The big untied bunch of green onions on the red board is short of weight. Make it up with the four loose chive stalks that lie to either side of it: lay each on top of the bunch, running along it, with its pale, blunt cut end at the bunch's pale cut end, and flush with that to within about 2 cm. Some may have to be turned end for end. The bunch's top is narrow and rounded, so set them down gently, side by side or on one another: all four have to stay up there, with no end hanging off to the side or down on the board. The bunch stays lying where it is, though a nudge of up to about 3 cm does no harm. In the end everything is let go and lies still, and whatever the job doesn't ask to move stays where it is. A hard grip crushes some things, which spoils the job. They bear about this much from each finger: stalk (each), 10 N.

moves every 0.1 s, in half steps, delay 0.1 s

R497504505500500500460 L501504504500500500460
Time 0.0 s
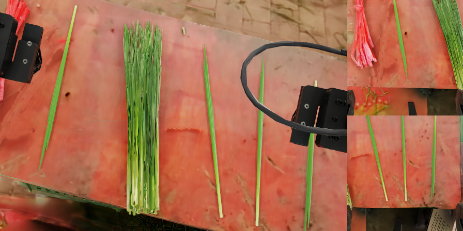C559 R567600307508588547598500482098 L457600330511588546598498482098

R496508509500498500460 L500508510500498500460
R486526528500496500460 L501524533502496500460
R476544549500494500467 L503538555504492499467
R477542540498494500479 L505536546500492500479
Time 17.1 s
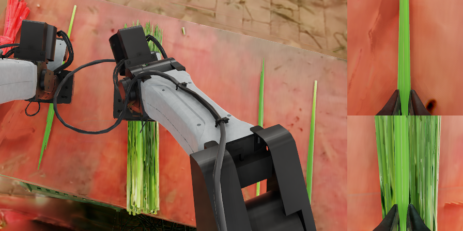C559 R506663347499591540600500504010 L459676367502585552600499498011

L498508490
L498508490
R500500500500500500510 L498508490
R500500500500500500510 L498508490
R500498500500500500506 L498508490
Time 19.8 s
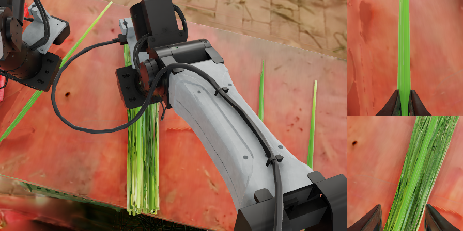C559 R504641345477587544590501544041 L461652357524590535590493456011

R487466480515440511500 L525428509526566496500
R487464478515440511500 L525434509524566496500
R485462479517440512500 L524442507522564497500
R485462479515440513500 L524446507522564497500
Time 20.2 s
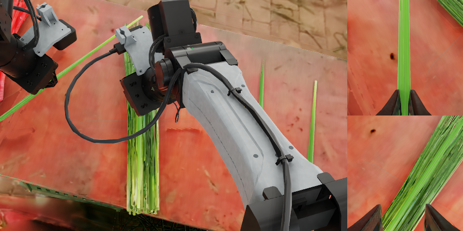C559 R503641343464585538575502566041 L464650353536590526573490432011

R486464477515440513500 L522446507524564496500
R485462479516438515500 L520448508524564496500
R482462486516438517500 L520448508526564496500
R481460490516440517500 L520450508526564496500
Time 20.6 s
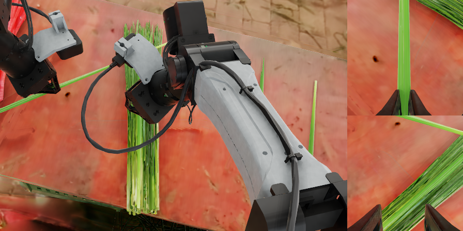C559 R503641339454584528558504582041 L467649349542589514553488416011

R481464496519440518500 L518450508526562496500
R483468496516444517500 L518452508526562496500
R483470498516446517500 L520454508524562496500
R485468506516460517500 L520456508524560496500
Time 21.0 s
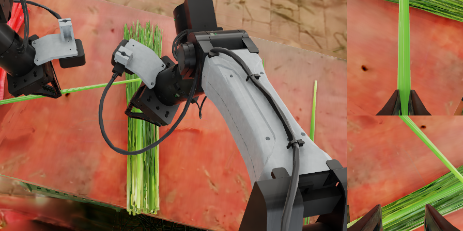C559 R501641336445582513531506595041 L468648345546589500524487404011

R488468509516472517500 L519458510526556496500
R490468511514482515500 L519460510526548496500
R492470510511488512500 L521462510524546496500
R494472510509492512500 L520462508522546497500
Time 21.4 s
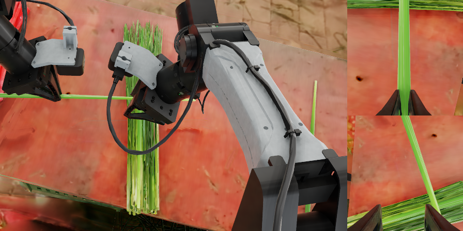C559 R500640335441580510521503598041 L469647343547588492504489401011

R496474509507496511500 L517464510520538497500
R497480507504498509500 L514466515520530497500
R497486505503498505500 L512466518520522497500
R499492502 L512466518518516498500
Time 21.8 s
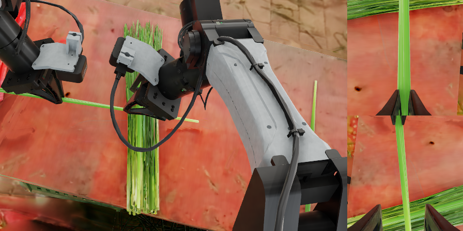C559 R500637337438578511519501598041 L470647341546588486488490401011

L512466518518512498500
L512466518516508498500
L512466518516508498500
L512466518516506498500
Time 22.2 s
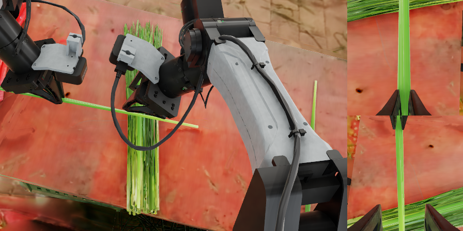C559 R499636337437577511518501598041 L471646342545588486485492402011

L509470514514504499500
L506476507510502498500
L503480505508502498500
L503482503506500499500
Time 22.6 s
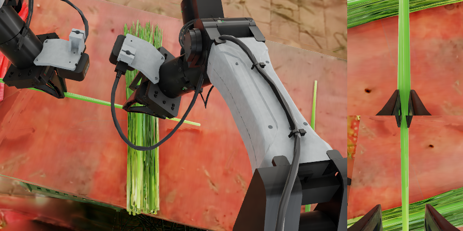C559 R499636337437577511518501598041 L471645343545588488482495402011

L504484501
L504488499
L504492499
hold
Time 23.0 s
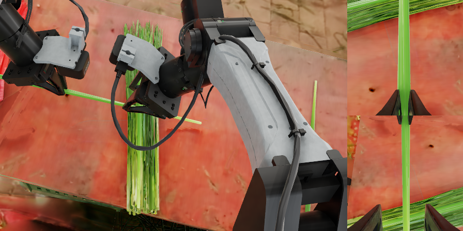C559 R499636337437577511518501598041 L472643344545589490482498402011

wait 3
R496502501
R491504504
R487510507
R483514508
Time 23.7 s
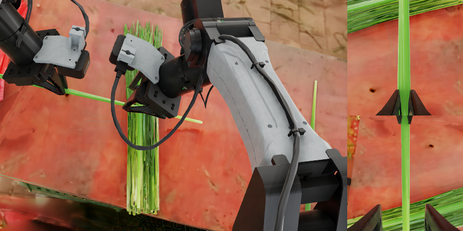C559 R499637337437577511518501598041 L472643344546588490482498402011

R485520508
R486524503
R486522495
R487528489
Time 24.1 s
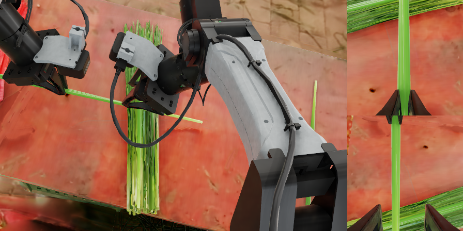C559 R499638340437576514519498598041 L472643344546588490482498402011

R488534484493500497500
R490538484493500497500
R492538483491500498500
R492538483493500497500
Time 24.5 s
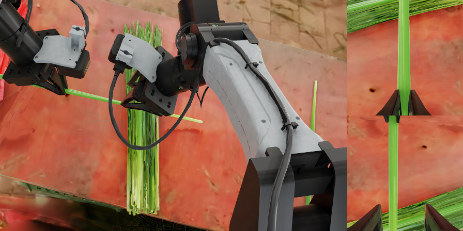C559 R499640341437576514520498598041 L472643344546588490482497402011

R490534484493500497500
R492530483493500497500
R490524484494498499500
R490522484494498499500
